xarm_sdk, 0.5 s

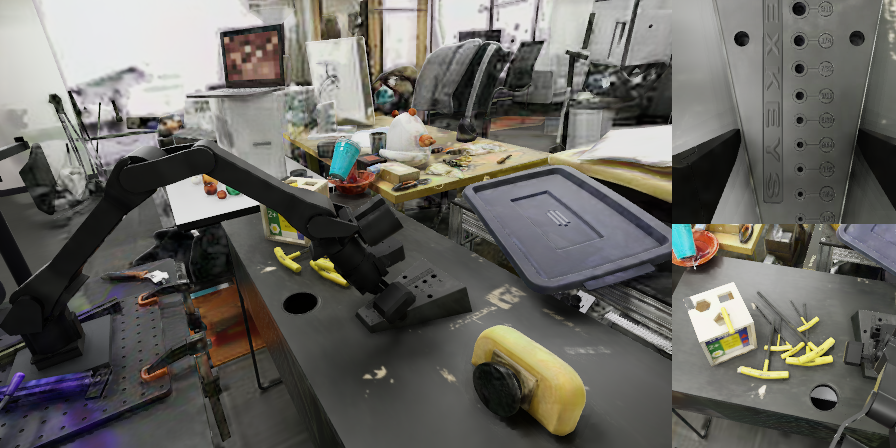R 539 -180 25, 51 -1 -86, -2 -100 0, 78. Camera 212 -640 464, 41 81 -43, 87 -48 -8
arm.set_servo_cartesian([538.9, -180.1, 25.3, -179.8, -31.0, -1.4])
arm.set_gripper_position(770)

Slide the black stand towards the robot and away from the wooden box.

arm.set_servo_cartesian([529.5, -188.6, 25.4, -180.2, -30.8, -1.2])
arm.set_gripper_position(589)
